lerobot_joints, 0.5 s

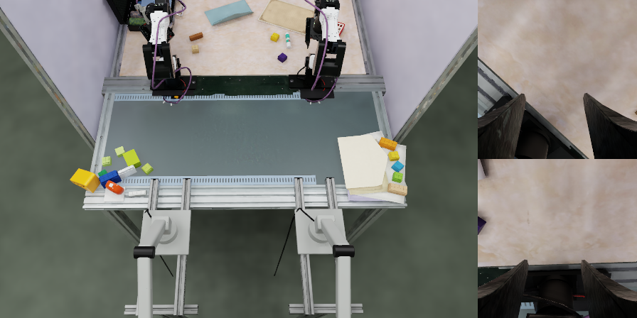R joints -5 44 40 -66 -1 -1, 127 -314 99, 34 0 -94, -7 -100 -3, 55. L joints 4 43 38 -63 -24 -35, 134 366 99, 30 44 -85, 72 -69 -11, 61. Camera -1045 17 1318, 45 0 -89, -1 -100 -1
{"right_j1.pos": -5.4, "right_j2.pos": 43.5, "right_j3.pos": 39.9, "right_j4.pos": -66.4, "right_j5.pos": -1.4, "right_j6.pos": -1.2, "right_grip.pos": 62, "left_j1.pos": 3.8, "left_j2.pos": 42.7, "left_j3.pos": 37.8, "left_j4.pos": -63.0, "left_j5.pos": -24.5, "left_j6.pos": -35.3, "left_grip.pos": 68}

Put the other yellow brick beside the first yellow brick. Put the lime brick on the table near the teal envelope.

{"right_j1.pos": -51.4, "right_j2.pos": 50.5, "right_j3.pos": 48.7, "right_j4.pos": -77.9, "right_j5.pos": 3.8, "right_j6.pos": 5.7, "right_grip.pos": 49, "left_j1.pos": 53.3, "left_j2.pos": 52.2, "left_j3.pos": 48.2, "left_j4.pos": -76.6, "left_j5.pos": -21.9, "left_j6.pos": -35.6, "left_grip.pos": 68}
